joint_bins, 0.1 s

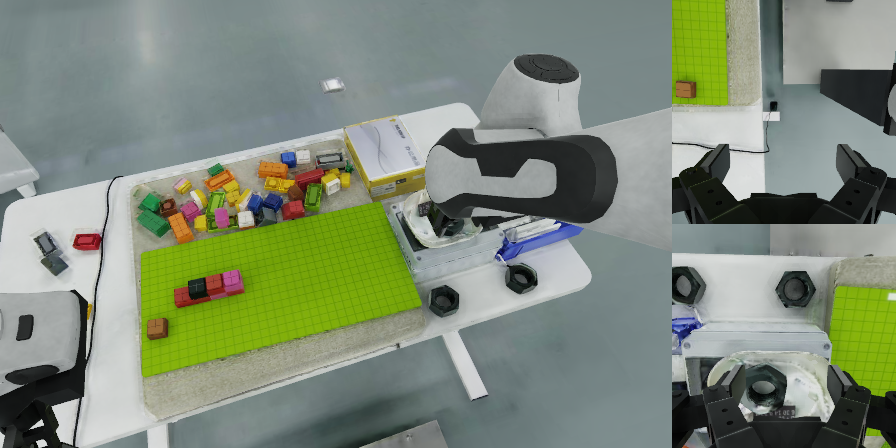R joints 2 0 -11 -137 4 140 120, 498 -322 191, 6 4 -100, -5 100 3, 66. L joints 0 -40 1 -155 0 113 44, 325 254 303, -3 -1 -100, -100 -2 3, 85. Camera 150 0 809, 54 -15 -82, -27 -96 0

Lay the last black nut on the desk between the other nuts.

128 133 128 133 129 128 132 197 128 128 128 128 128 128 128 255
